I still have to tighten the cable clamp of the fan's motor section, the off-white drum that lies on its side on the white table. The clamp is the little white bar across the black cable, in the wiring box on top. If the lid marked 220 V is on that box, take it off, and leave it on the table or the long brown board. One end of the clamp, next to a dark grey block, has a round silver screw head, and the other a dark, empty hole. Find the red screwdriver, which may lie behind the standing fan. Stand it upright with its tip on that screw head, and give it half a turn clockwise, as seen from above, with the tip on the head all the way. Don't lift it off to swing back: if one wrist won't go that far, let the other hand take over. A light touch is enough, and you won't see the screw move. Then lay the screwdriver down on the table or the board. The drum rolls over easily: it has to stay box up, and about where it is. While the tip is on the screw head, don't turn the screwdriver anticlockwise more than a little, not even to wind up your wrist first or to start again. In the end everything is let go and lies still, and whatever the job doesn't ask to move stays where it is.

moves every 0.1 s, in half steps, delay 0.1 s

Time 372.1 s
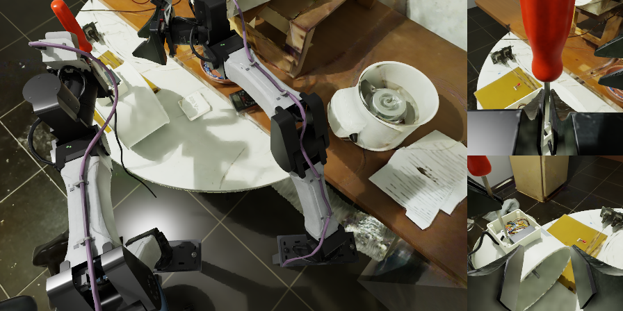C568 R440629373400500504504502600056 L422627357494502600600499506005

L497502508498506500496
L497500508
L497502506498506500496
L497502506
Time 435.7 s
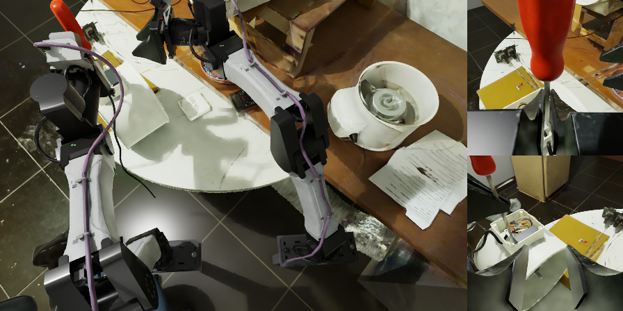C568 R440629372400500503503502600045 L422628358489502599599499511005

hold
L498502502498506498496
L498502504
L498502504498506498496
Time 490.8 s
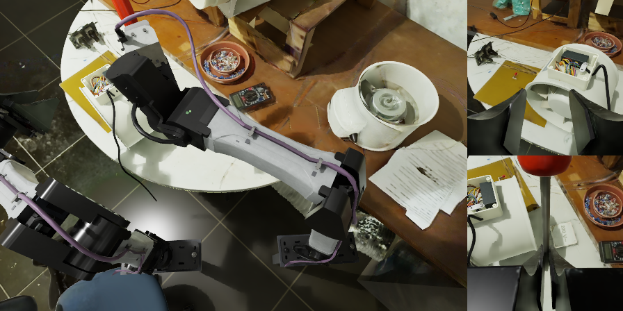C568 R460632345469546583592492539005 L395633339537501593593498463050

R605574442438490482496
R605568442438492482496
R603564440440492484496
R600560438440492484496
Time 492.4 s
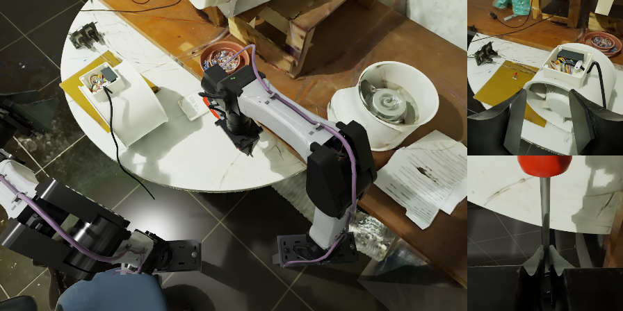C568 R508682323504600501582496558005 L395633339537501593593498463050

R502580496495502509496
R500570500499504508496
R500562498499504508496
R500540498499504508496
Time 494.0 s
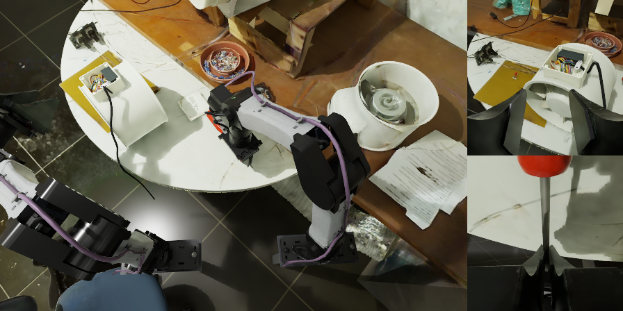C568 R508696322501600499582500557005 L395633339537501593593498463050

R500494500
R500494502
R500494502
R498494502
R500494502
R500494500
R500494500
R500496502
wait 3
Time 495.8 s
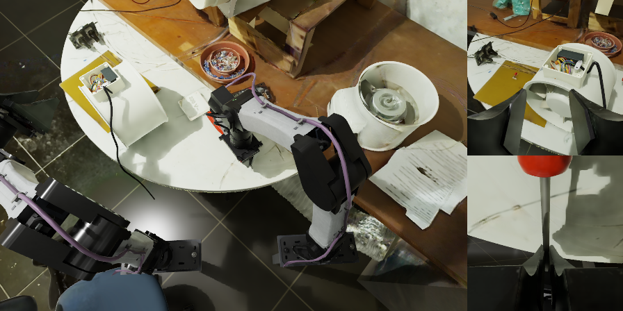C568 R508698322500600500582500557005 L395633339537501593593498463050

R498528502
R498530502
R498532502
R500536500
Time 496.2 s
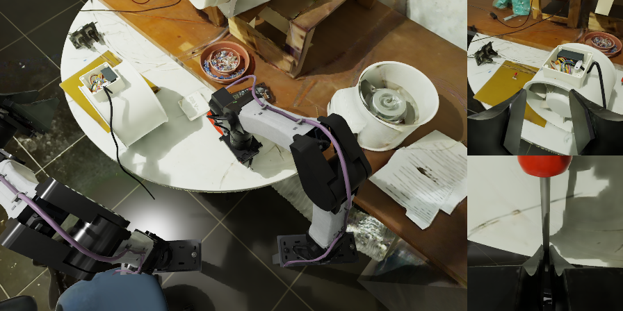C568 R508699322499600501582500557005 L395633339537501593593498463050

R500534500
R500530500
R500528500
R502528498496500496496
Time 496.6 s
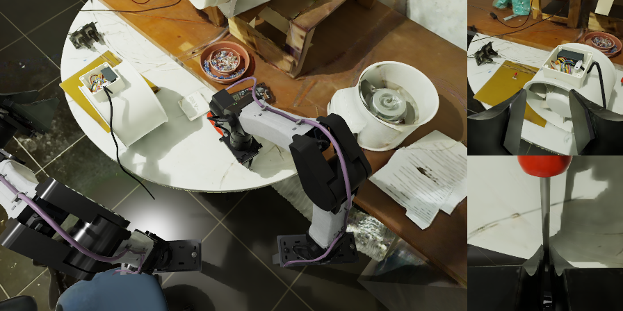C568 R508700322499600502582500557005 L395633339537501593593498463050

R502526498494500497496
R504524496494500497496
R502518498
R502508498
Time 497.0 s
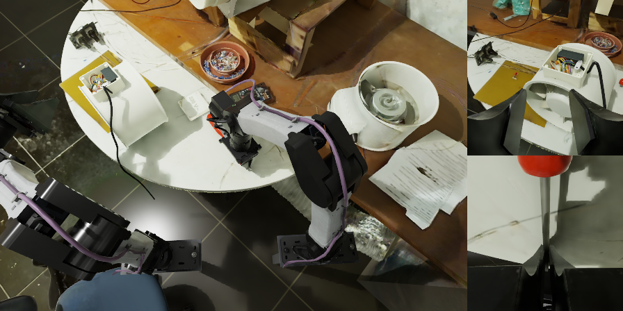C568 R508703322500600500582500557005 L395633339537501593593498463050

hold
hold
hold
hold
R500496498500500500540
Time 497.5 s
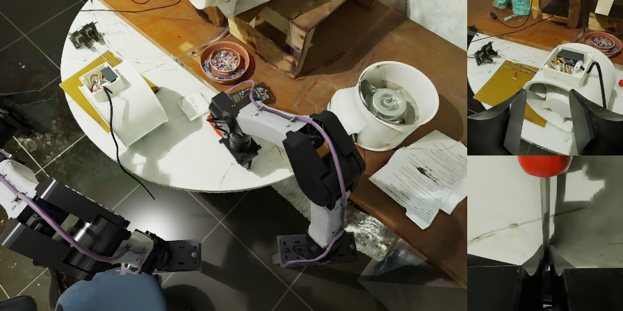C568 R508704322500600500582500557005 L395633339537501593593498463050

R500494498500500502540
R500492498500500502531
R500490496
R500458496
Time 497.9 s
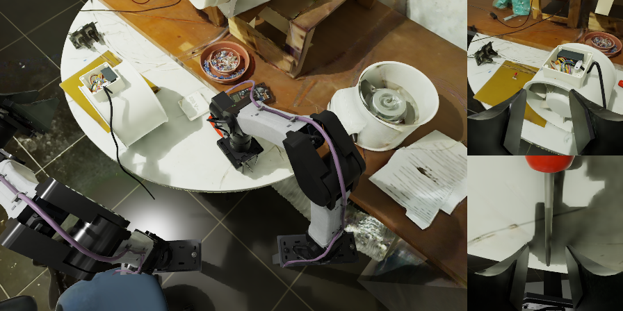C568 R508704322499600500582500557044 L395633339537501593593498463050

R500426496
R502394498504500502500
R502366502509500505500
R508354503517504508500
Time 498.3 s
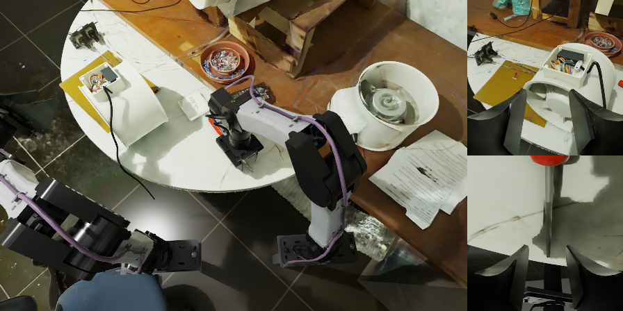C568 R507696324498600501582501557044 L395633339537501593593498463050

R516356502521506512500
R525366506530508515500
R527372509538512518500
R528376517549514523500
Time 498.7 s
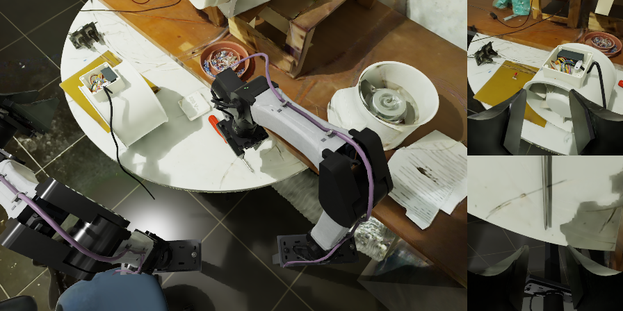C568 R508678326488598515584501555044 L395633339537501593593498463050

R528380523555516527500
R531390531559520528500
R526394544563520530500
R523392550567520532500
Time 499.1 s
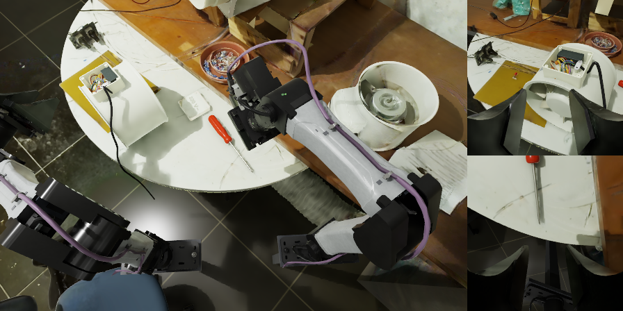C568 R513662328477589539587501549044 L395633339537501593593498463050

R521388554572520533500
R522382556576520533500
R522378558580520532500
R524374558581520530500
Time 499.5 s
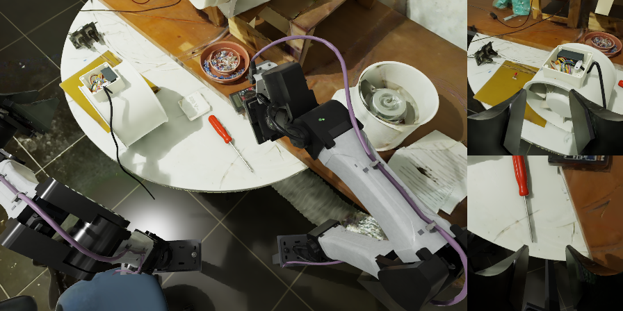C568 R517650332470571564590500543044 L395633339537501593593498463050

R526368558583520530500
R530362557587520528500
R532356557589520527500
R535350553591520527500
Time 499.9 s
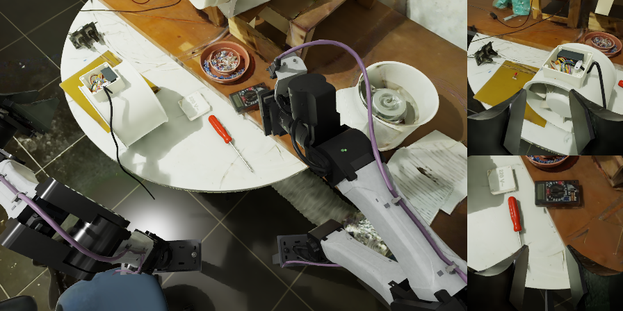C568 R521640338469543585594498535044 L395633339537501593593498463050

R537342551593520527500
R539336544593520527500
R540330538595520529500
R543326532597520529500
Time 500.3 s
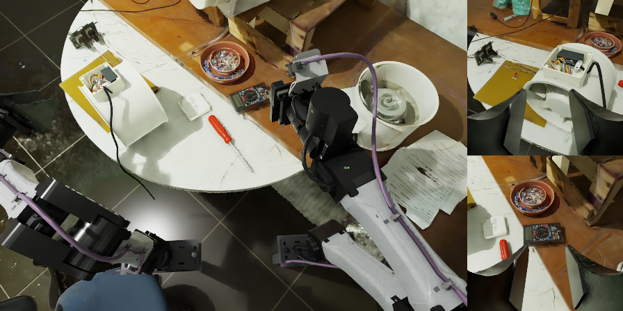C568 R525629346473511596596497527044 L395633339537501593593498463050

R547322524599520530500
R537344508579516524500
R526374497558510518500
R517404488539506512500
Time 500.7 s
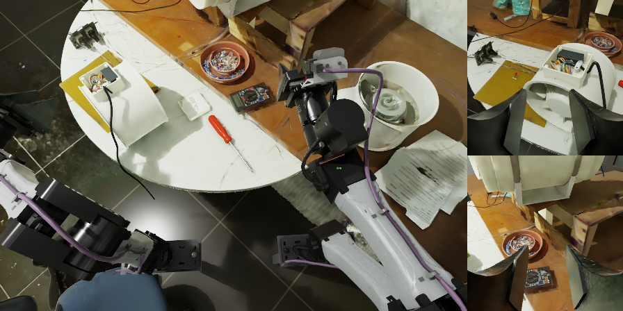C568 R529615350479479596598499521044 L395633339537501593593498463050

R515430487529506509500
R513446489523506506500
R511454489518506504500
R509462491515504505500
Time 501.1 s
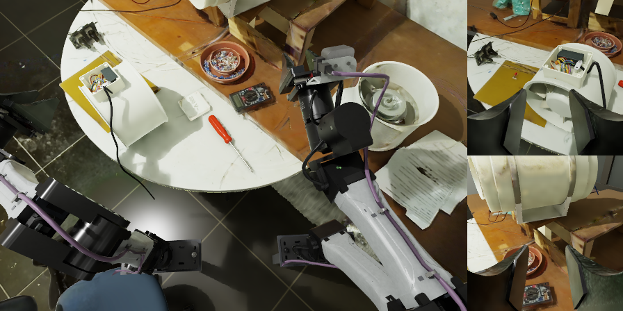C568 R530609350481471594598499519044 L395633339537501593593498463050

R507472491510504503500
R505480491506502503500
R503488494
R501492494
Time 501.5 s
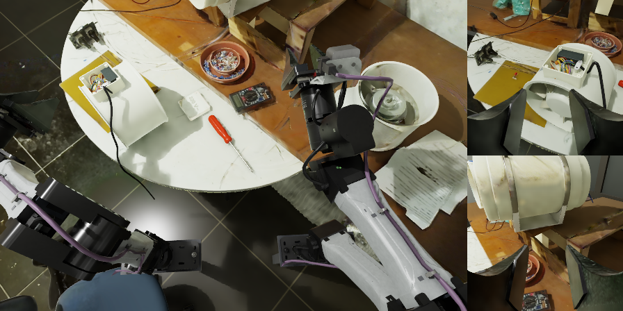C568 R531607349484468593599499517044 L395633339537501593593498463050

R500494496
R500496498
hold
hold
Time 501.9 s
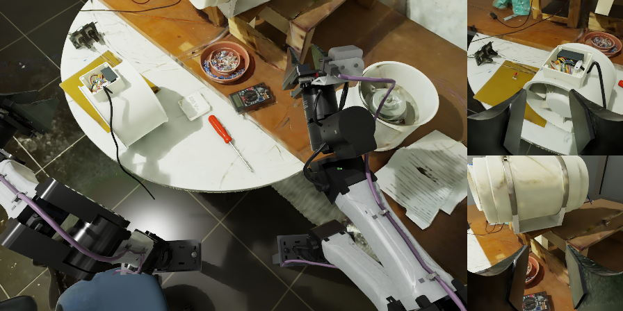C568 R532606349484467593599500517044 L395633339537501593593498463050

L517466514500502500460
L537430529500504500460
L563416546500508500466
L584414556502510502489
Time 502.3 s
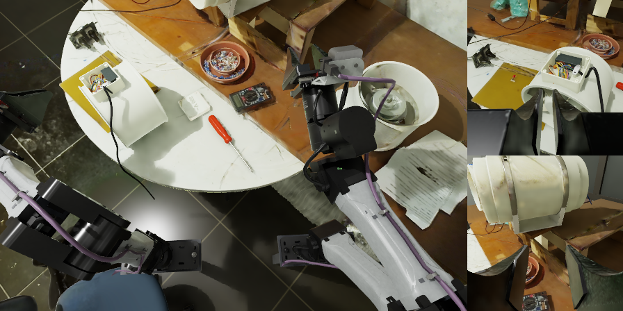C568 R532606349484467593599500517044 L399628343540501592592498460003

L598434561500512500500
L599452565498512496500
L601466570498512496500
L604476572498512496500
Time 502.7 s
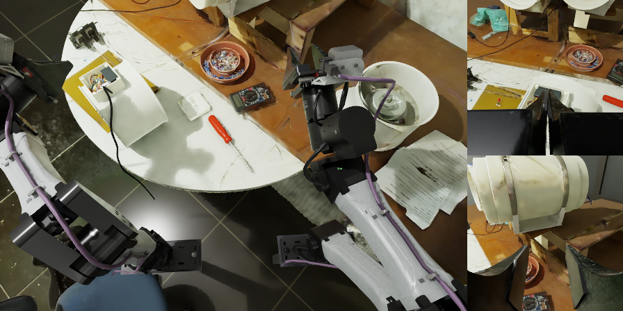C568 R532606349484467593599500517044 L416621354551501586586499449000

L606482576498512498500
L604484580500512498500
L599490587498512498500
L595500589498512496500
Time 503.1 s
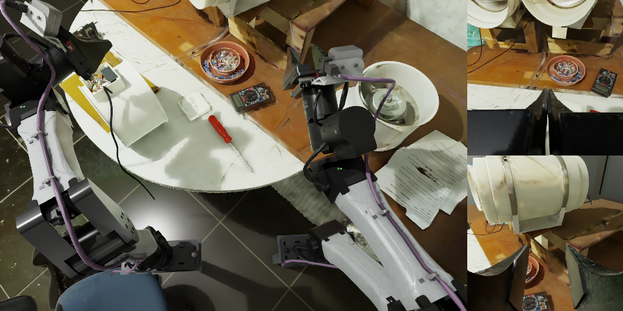C568 R532606349484467593599500517044 L437618366562501579579500438000

L593500589498512498500
L595498587498512498500
L591492584500512498500
L586494578500510498500
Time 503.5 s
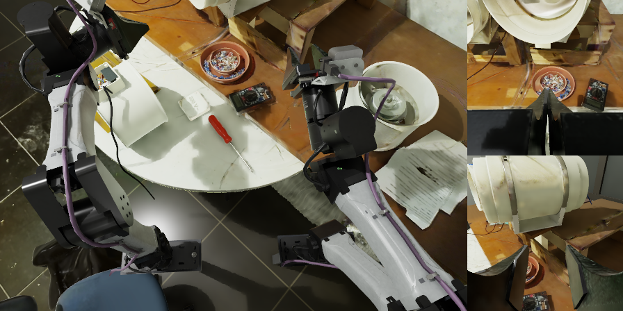C568 R532606349484467593599500517044 L455619379570501571571499430000

L575498571500506498500
L567500568498504498500
L556502563498502498500
L550502559498502498500
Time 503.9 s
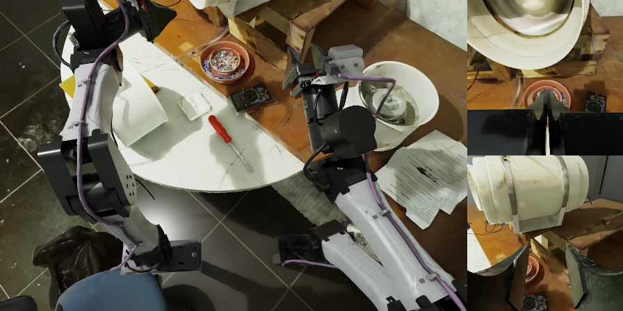C568 R532606349484467593599500517044 L468620390575501566566500425000

L530504539
L512502523
L499500512
L497496510
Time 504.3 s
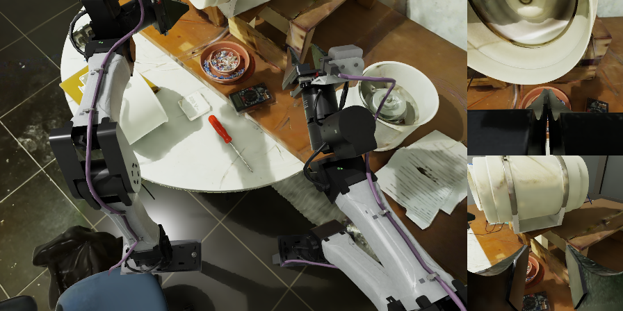C568 R532606349484467593599500517044 L472621393576502565565499424000

L497496508
L499498508
L499502506
L500502504
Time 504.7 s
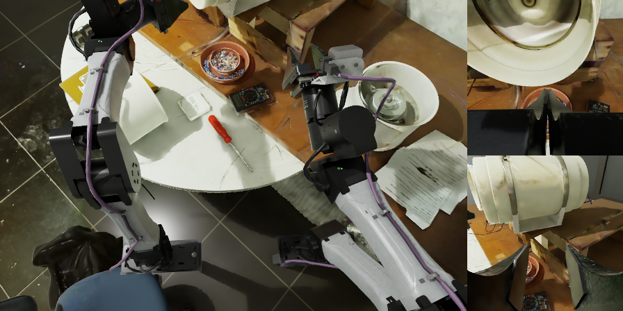C568 R532606349484467593599500517044 L471620394575501566566499425000

hold
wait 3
L504500504
L509500509
L511500513
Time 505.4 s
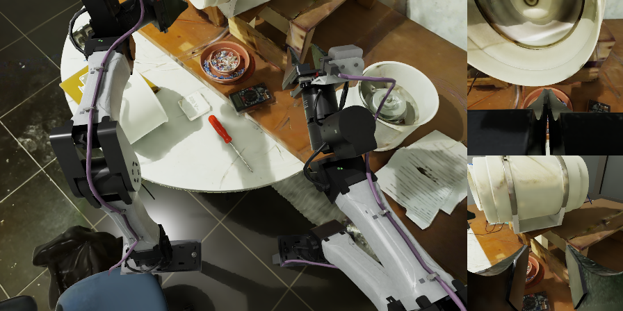C568 R532606349484467593599500517044 L471620395575501566567498425000

L511502513
L513504511
L513504511
L515502511
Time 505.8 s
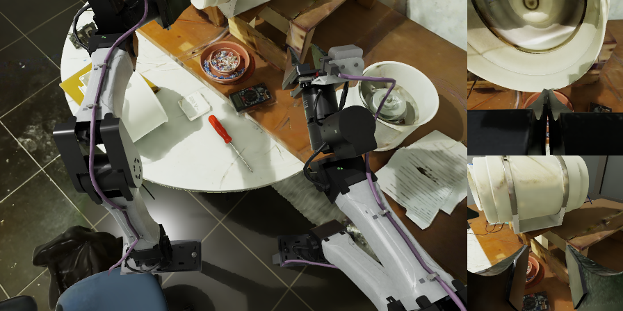C568 R532606349484467593599500517044 L473620397575501566566498425000

L513502509
L513502509
L513504509
L515504511
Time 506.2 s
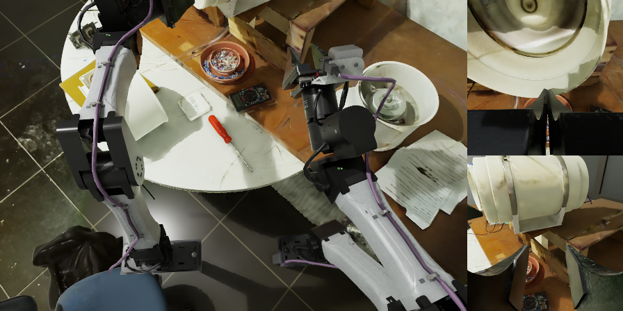C568 R532606349484467593599500517044 L476620398575501566566498425000

L513504509
L513504509
L513502509
L515502511
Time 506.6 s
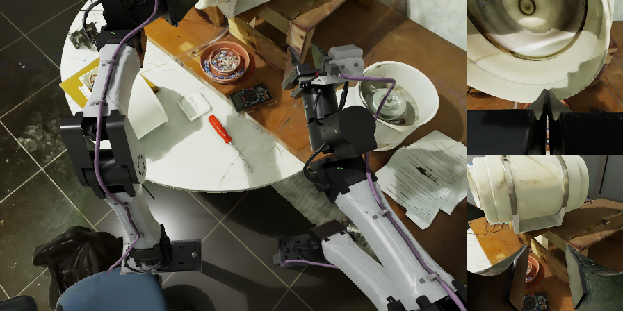C568 R532606349484467593599500517044 L478620400575501566566498425000

L515502509
L515504507
L515504507
L515502509
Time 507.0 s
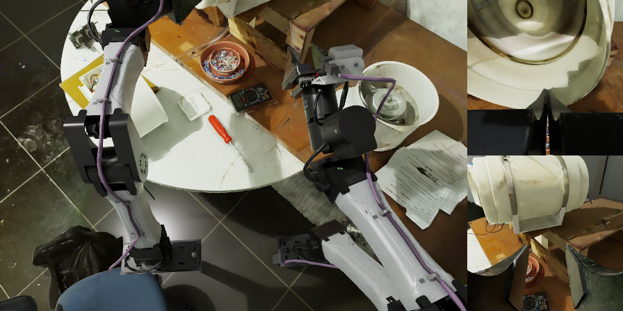C568 R532606349484467593599500517044 L480620401575502566566498425000

L513502507
L506504503
L502504502
L500504502
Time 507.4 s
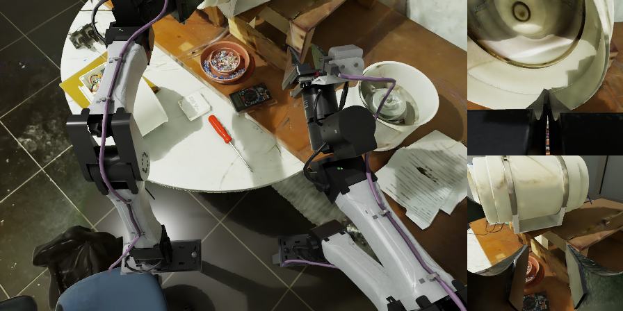C568 R532606349484467593599500517044 L482620401575502566566498425000

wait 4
L506502495
L511502489
L513502485
L512502479
L510498479500498500500
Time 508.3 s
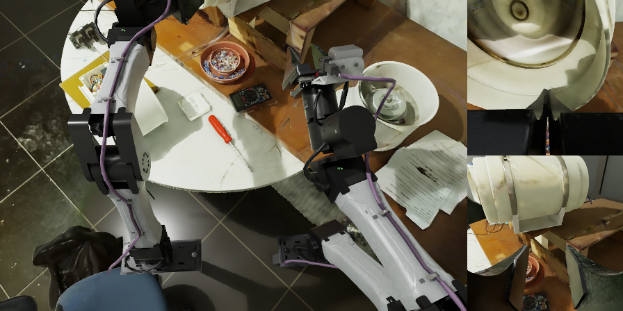C568 R532606349484467593599500517044 L482621402574502568568498426000

L514494475502498500500
L517488470
L523484466502500500500
L527484463
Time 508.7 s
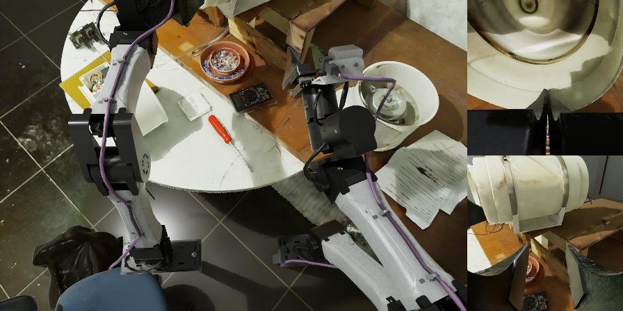C568 R532606349484467593599500517044 L481623403570502571571498430000

L529484463502504500500
L530484461502506500500
L534484460502506500500
L536484458500506500500
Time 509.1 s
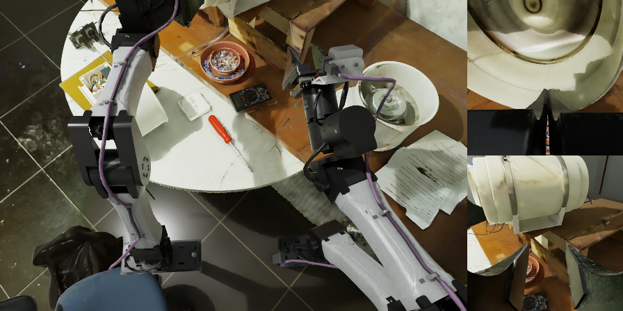C568 R532606349484467593599500517044 L481623403567502575575498433000

L540484456500508500500
L542484456500508500500
L546484453502510500500
L544486454502512500500
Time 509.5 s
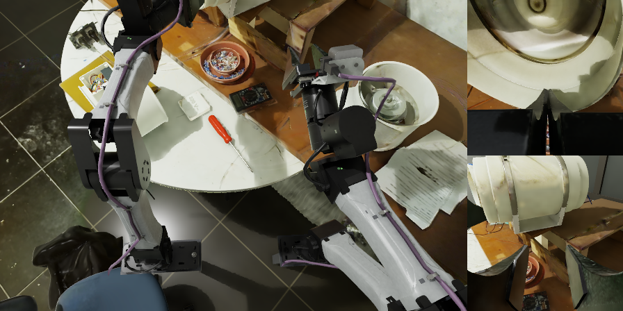C568 R532606349484467593599500517044 L481623402563502578578498437000

L544486456502516500500
L542486458500518500500
L540486460500516500500
L540486460500516500500
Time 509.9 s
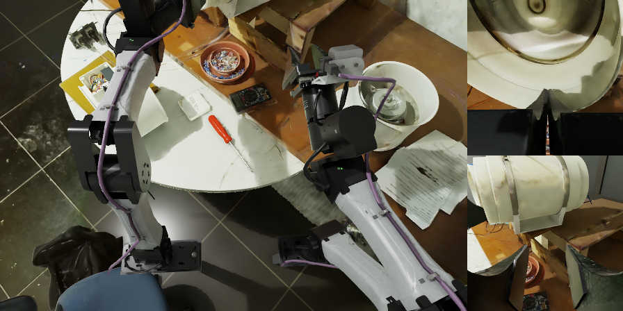C568 R532606349484467593599500517044 L482622402562502578578498438000

L540486460500518500500
L535488462500516500500
L525492471500514500500
L512500483498508500500
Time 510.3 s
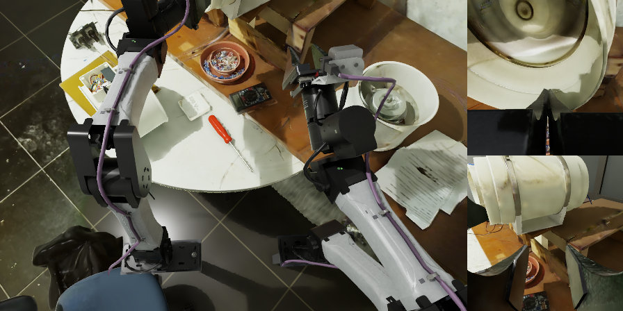C568 R532606349484467593599500517044 L486620398566501575575499434000

L503506494
L500510498
L498510500
L498510500
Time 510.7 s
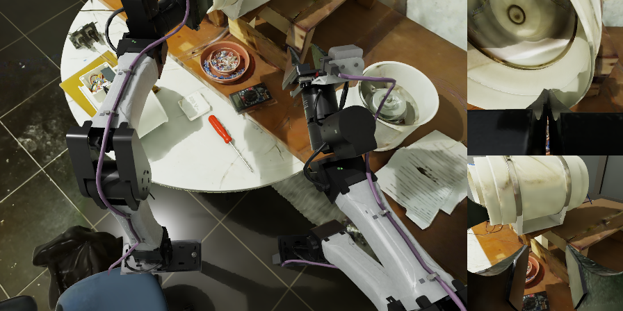C568 R532606349484467593599500517044 L487619397568501574574500432000

L498510500
L504510498496498500500
L508510495498494500500
L509510493498492500500
L514508497498490500500
L514508501498488500500
L512508503498486500500
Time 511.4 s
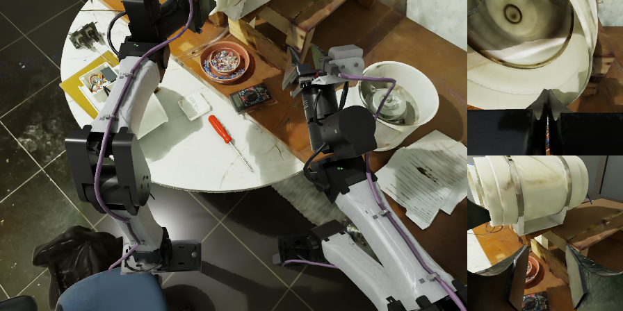C568 R532606349484467593599500517044 L489619394567501575575499433000

L512510503498484500500
L513510505498484500500
L513510505498484500500
L511510507498482500500
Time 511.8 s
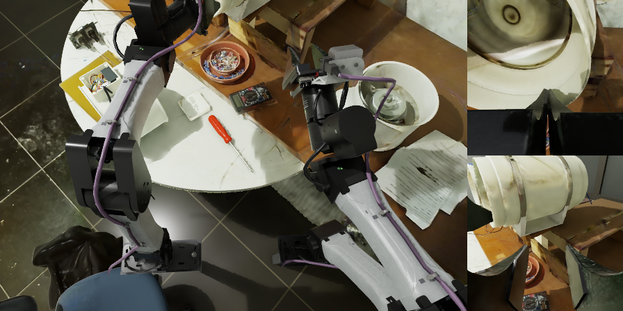C568 R532606349484467593599500517044 L491619393563501577577500437000

L513510507498482500500
L513512507498482500500
L513512507498484500500
L513512507498484500500
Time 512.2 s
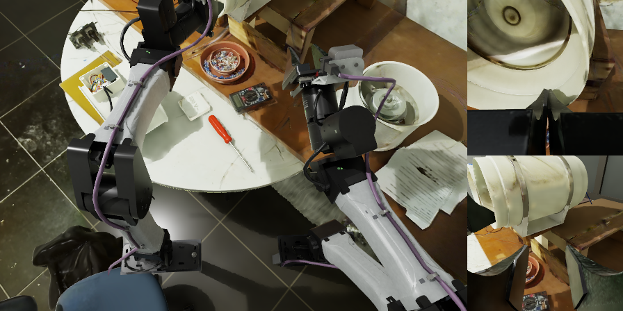C568 R532606349484467593599500517045 L493619392559501581581500441000

L513514505498484500500
L515514505498484500500
L515516505496484500500
L517516504496486500500
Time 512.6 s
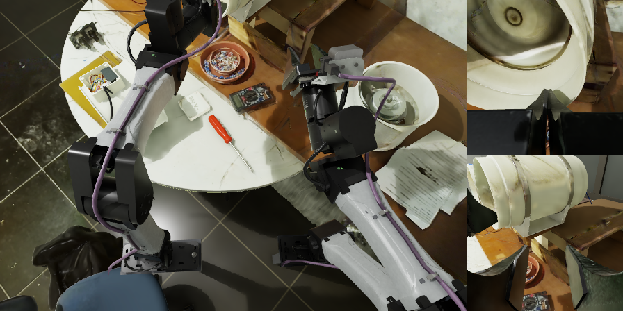C568 R532606349484467593599500517045 L494618392554501584584500446000

L522516502496488500500
L526516501496488500500
L524518502496492500500
L515520505496492500500
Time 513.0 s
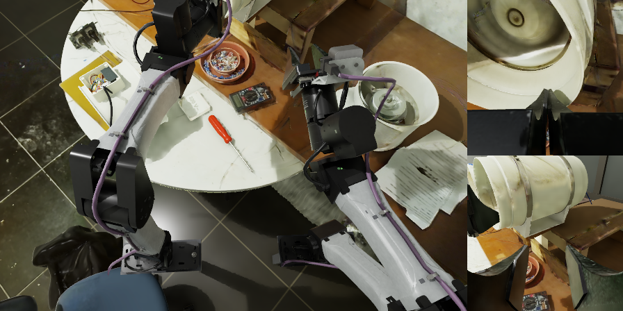C568 R532606349484467593599500517045 L497618391551501586586500449000

L501522510496492500500
L495522513496492500500
L495522513496492500500
L493522513496492500500
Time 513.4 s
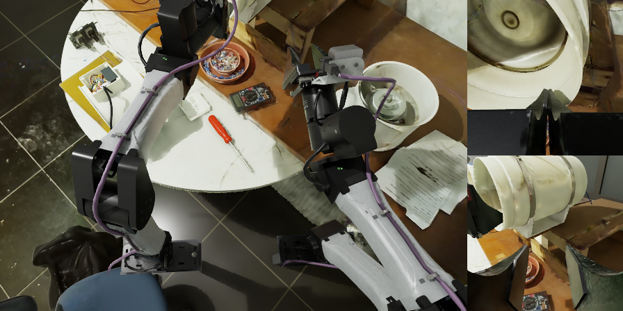C568 R532606349484467593599500517045 L498618390551500586586500449000

L495520511496492500500
L497518510496494500500
L497518510496496500500
L497516508
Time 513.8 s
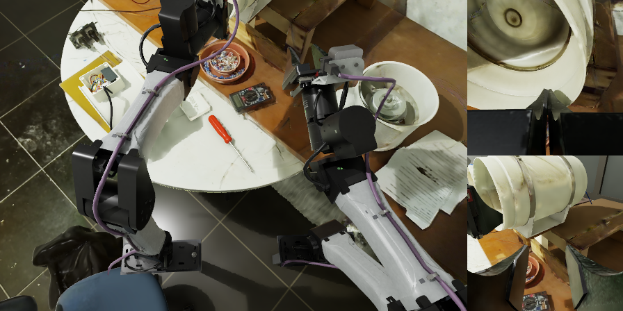C568 R532606349484467593599500517045 L498618391549501587587500451000

L497516508
L499516508
L499514508
L499514506
